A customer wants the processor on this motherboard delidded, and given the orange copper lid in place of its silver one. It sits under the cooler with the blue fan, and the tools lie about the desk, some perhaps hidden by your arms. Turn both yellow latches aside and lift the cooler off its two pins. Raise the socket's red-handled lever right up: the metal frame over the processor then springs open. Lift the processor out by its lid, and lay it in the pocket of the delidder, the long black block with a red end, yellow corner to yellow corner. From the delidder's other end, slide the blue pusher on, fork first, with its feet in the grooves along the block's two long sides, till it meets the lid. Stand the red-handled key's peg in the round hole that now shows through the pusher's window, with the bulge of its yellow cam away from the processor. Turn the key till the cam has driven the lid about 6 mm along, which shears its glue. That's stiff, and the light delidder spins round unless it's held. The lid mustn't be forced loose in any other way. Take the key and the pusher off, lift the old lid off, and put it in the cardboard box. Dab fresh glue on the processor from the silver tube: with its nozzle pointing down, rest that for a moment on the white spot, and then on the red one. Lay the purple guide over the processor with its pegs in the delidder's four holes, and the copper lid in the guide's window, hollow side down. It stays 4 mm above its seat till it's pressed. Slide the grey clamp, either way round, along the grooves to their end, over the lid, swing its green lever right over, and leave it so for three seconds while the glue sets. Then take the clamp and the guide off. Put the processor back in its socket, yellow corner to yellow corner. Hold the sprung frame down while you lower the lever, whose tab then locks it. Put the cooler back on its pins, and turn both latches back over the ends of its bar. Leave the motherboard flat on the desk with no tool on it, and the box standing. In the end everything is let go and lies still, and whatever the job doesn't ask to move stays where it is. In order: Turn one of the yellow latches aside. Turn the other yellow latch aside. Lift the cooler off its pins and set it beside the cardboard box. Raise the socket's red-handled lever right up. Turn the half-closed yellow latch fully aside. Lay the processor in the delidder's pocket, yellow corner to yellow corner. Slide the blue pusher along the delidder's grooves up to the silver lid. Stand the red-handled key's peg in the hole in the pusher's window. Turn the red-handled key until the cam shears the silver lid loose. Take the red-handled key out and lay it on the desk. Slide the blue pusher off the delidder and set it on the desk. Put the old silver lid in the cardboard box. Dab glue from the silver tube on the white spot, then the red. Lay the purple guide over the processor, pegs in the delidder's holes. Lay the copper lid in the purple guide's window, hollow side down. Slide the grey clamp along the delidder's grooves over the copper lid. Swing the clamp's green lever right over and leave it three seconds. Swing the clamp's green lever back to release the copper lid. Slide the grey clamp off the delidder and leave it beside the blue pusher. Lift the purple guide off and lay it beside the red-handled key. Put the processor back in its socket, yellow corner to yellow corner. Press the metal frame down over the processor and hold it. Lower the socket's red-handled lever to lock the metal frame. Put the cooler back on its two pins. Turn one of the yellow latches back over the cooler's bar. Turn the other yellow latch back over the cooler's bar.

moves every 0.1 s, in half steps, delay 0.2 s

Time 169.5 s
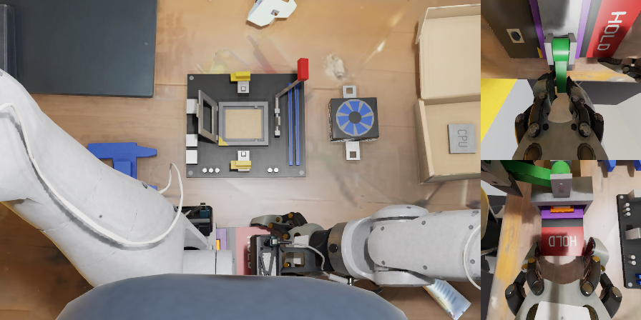C581 R502757254423564497497501600087e597651251 L485745237501599489600500503016e442623275

L500502500500500500518
L500502500500500500518
L500502500500500500514
hold
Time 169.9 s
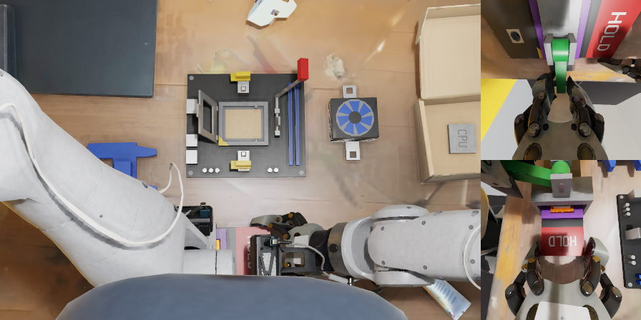C581 R502757254423564497497501600087e597651251 L485745237501599489600500503025e442623275

hold
hold
hold
hold
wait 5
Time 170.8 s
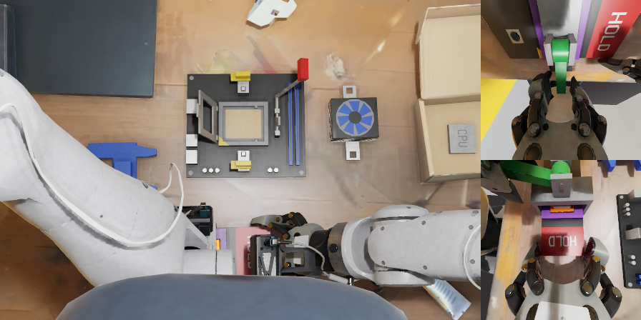C581 R502757254423564497497501600087e597651251 L485745237500599489600500503033e442624275

hold
hold
hold
hold
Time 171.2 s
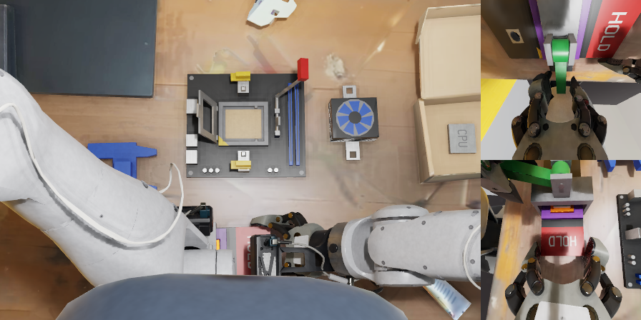C581 R502757254423564497497501600087e597651251 L485745237500599489600500503033e442624275

hold
hold
hold
hold
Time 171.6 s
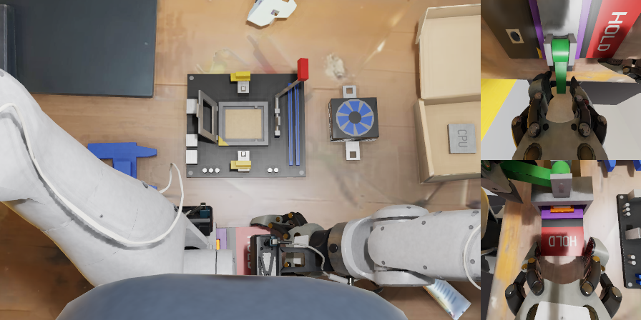C581 R502757254423564497497501600087e597651251 L485745237500599489600500503033e442624275

hold
hold
hold
hold
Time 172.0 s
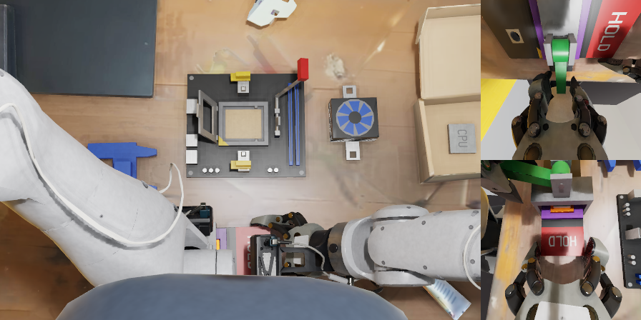C581 R502757254423564497497501600087e597651251 L485745237500599489600500503033e442624275

hold
hold
hold
hold
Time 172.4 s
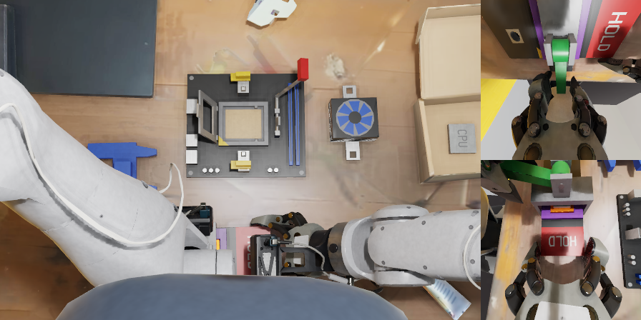C581 R502757254423564497497501600087e597651251 L485745237500599489600500503033e442624275

hold
L501490496
L501480490498500498500
L501484494
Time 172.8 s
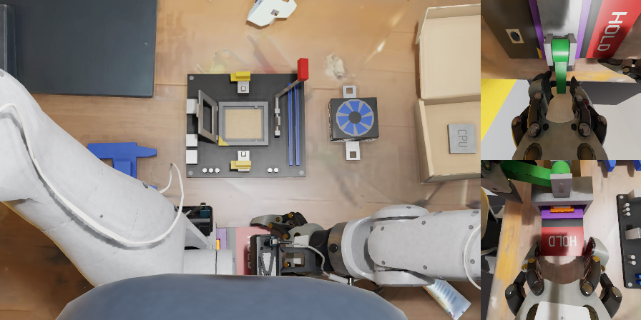C581 R502757254423564497497501600087e597651251 L485745237500599489600500503033e442623275

L500494500
L500498500500500500492
L500498500500500500492
L500498500500500500484
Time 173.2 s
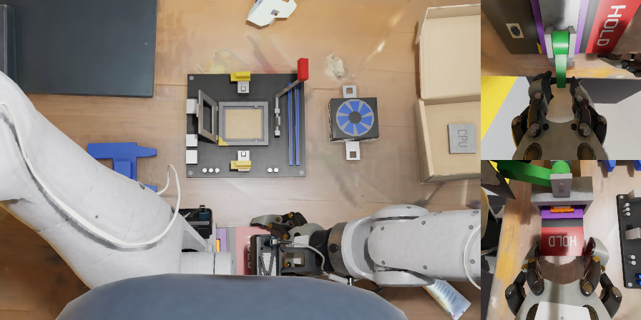C581 R502757254423564497497501600087e597651251 L485743236501599488600499503032e441622275

L500498500500500500484
L500498500500500500486
L500498500500500500489
L500498500500500500493
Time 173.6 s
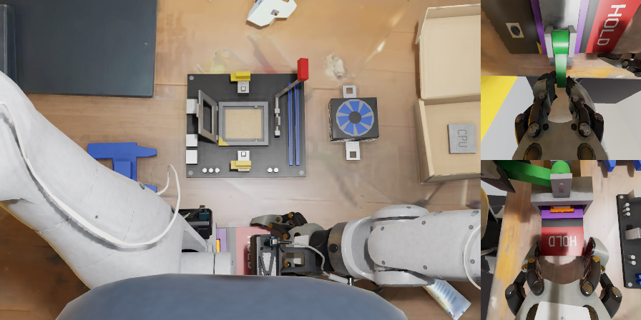C581 R502757254423564497497501600087e597651251 L485743235501599488600499503016e441622275

L500500502500500500493
L500500500500500500493
hold
hold
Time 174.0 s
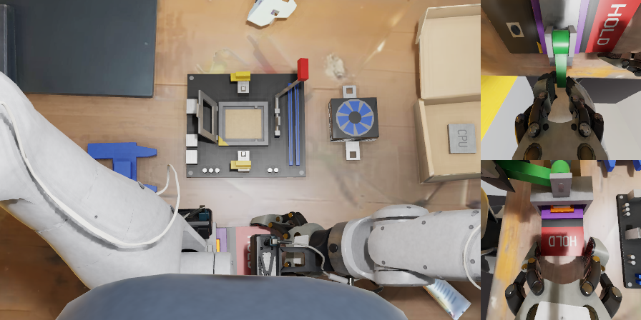C581 R502757254423564497497501600087e597651251 L485743235501599488600499503016e440621275

hold
L501478508
L500458516502500502490
L502452528506500499490
L503456536508502499490
L502462544510500499490
L503468550512500498490
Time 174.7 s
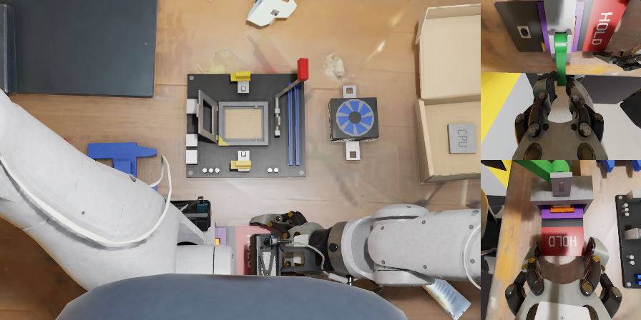C581 R502757254423563497497501600087e597651251 L484735239500599490600500502016e438615274

L501478554512500500490
L500484561514500500490
L501494564514498500490
L501502568514498500490
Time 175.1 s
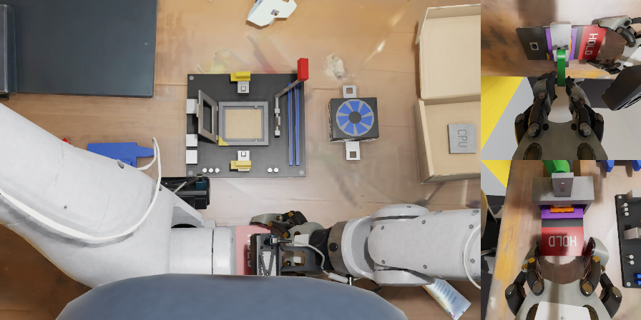C581 R502757255423564498498501600087e597651251 L484730247500600497600500502016e436609273

L499514569516500500490
L497522569516498500490
L495532553512498500490
L498540545510500501490
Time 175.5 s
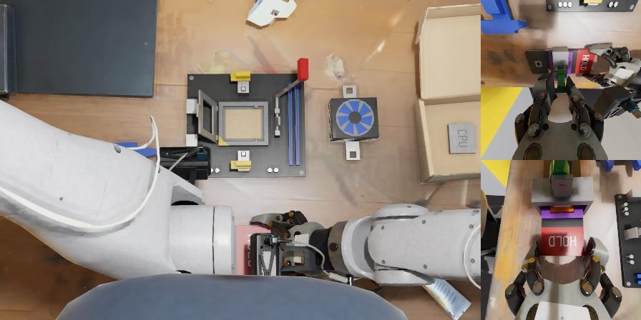C581 R503757255423564498498501600087e597651251 L484730259500600506600500502016e435607273

L499528522
L498512502
L499504496
L499504496
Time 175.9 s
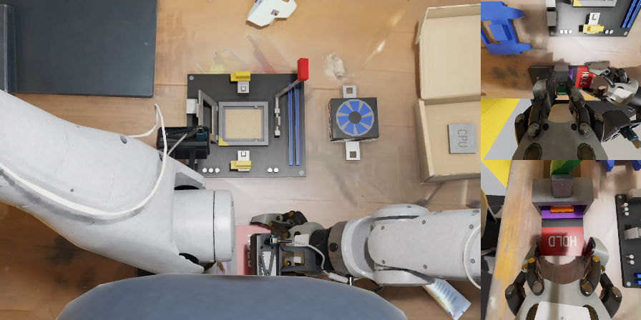C581 R503757255423564498498501600087e597651251 L484735267500599512600500502016e436611274

L499504496
L499504496
L499504496
L499504496
L499504496
L499504496
L499504496
L499504496
L499504496
L499504496498500500532
L499504496498500500532
L500502500500500500524
R503500506 L500500502500500500507
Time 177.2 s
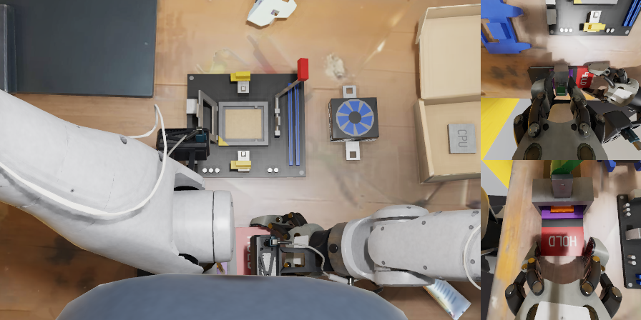C581 R502757254423563497497501600087e597651251 L484736266500599511600500502032e436611274

R503500504
R501500504
R501500504
R501500506 L501506490498500500500
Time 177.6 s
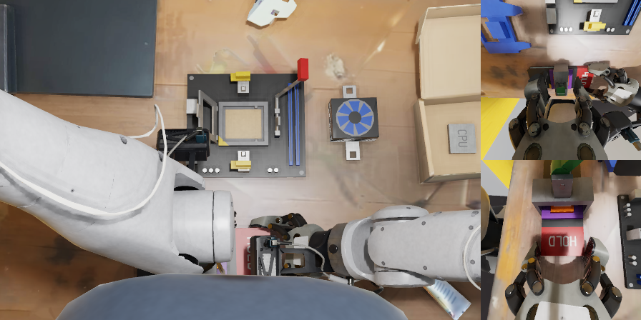C581 R502757254423563497497502600087e597652251 L484736266500599511600500502047e437611274

R501500506 L501510476496500499500
R501500506 L500518454490500499500
R501500506 L499524437486500500500
R501500506 L500526445488500500500
R501500504 L498526458492500501500
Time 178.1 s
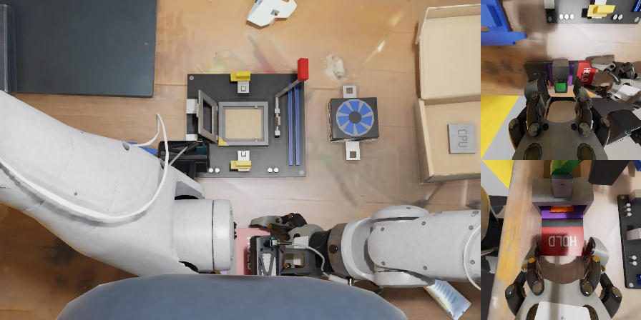C581 R502757254423563497497502600087e597651251 L484738260501600506600499502047e437613274

R501500504 L499524478
R501500504 L501524492
R501500504 L500514500
R501500504 L500506500
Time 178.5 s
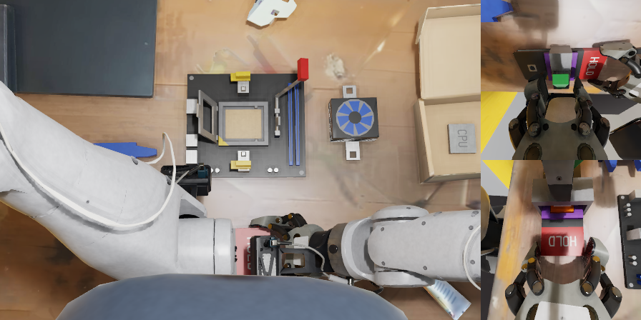C581 R502757254423563497497502600087e597651251 L484743253500600501600500502047e439618275

R501500504 L500502502500500500460
R501500504 L500500500500500500460
R501500504 L500500500500500500466
L500500500500500500467
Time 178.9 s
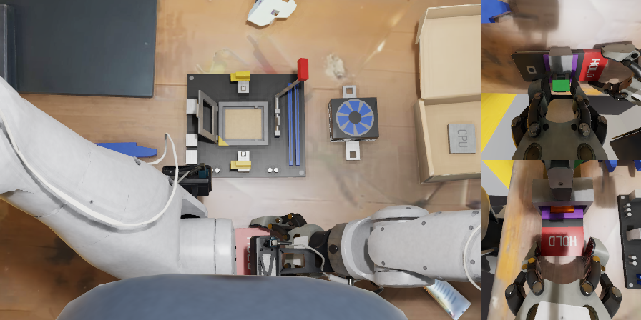C581 R502757254423563497497502600087e597651251 L484744253500600501600500502034e439620275

L500500500500500500467
L500500500500500500467
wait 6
L486500500
L472500500
L449498499
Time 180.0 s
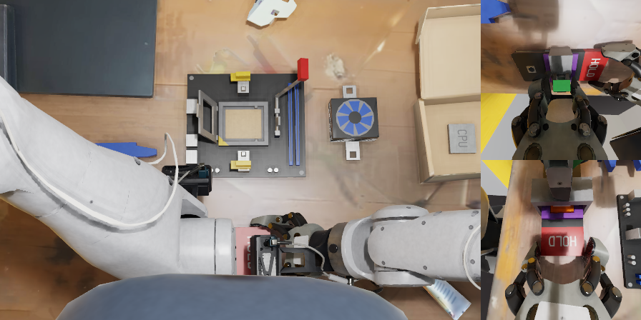C581 R502757254423564497497501600087e597651251 L484744253500600502600500502033e439619275

L435498499
L429500498
L429500498
L429500498
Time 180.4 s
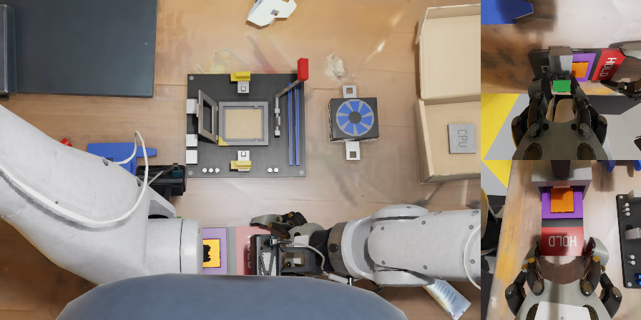C581 R502757254423564497497501600087e597651251 L474744253501600502600499502033e432617275

L429498498
L429498498
L431500497
L437502497
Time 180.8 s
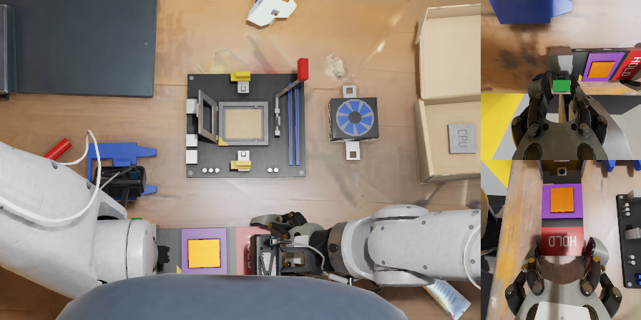C581 R502757254423564497497501600087e597651251 L460744253501600502600499502034e424614274

L443504498
L459506498
L472508500
L488506500
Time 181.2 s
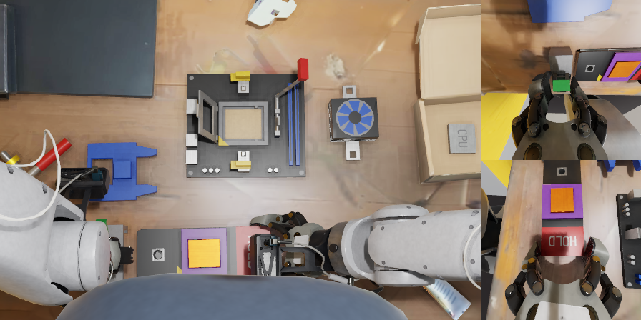C581 R502757254423564497497501600087e597651251 L448745253500600501600500502033e417612272

L494502501
L500500500500500500515
L500500500500500500515
L500500500500500500513
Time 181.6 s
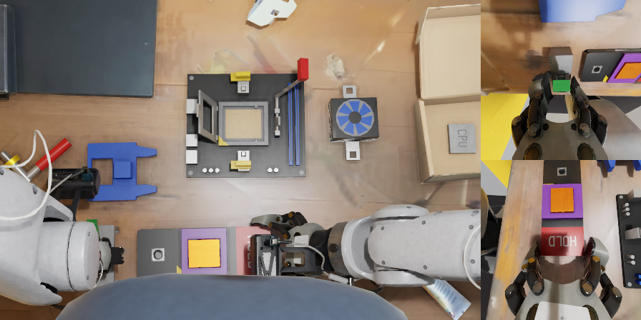C581 R502757254423564497497501600087e597651251 L445746252500600501600500502034e416612272

hold
hold
hold
hold
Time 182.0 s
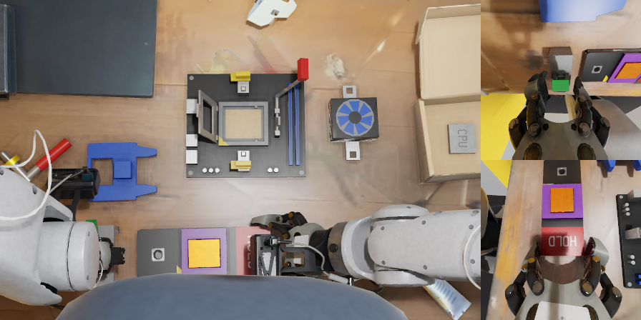C581 R502757254423564497497501600087e597651251 L445746252500600501600500502047e416611272

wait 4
R500500500500500500514 L500480500
R500500500500500500513 L500460500
R500500500500500500511 L514438502
L527426502
L574450506506500497500
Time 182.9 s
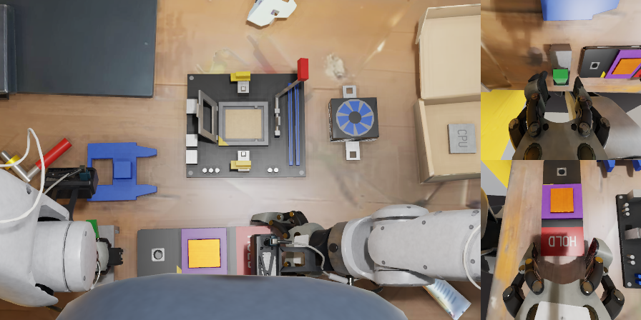C581 R502757254423564497497501600098e597651251 L446740252500600501600500502047e416607271

L608478507508500497500
R500482498 L623510501504502497537
R500466498 L623530501504502499537
R527450502502500486500 L611554497504502499524
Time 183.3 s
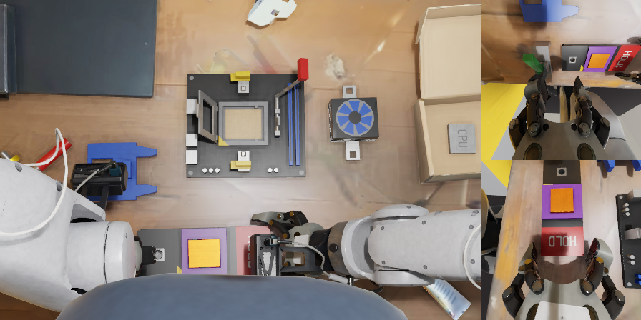C581 R502757254423564497497501600099e598650251 L461732253500600504600500504053e422604270

R555442502502498469500 L596570495502502498506
R586450506502498457500 L562560495
R608466509503500447500 L536544497
R590480508502500457460 L516522500
